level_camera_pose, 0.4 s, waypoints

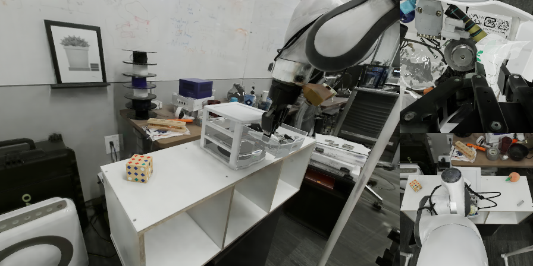R 221 222 527, -7 99 10, -68 3 -73, 19. Camera 365, 3 39 92, 100 -8 0
R555556382493599510432503427019

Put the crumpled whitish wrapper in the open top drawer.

R557555381494599510432503426000
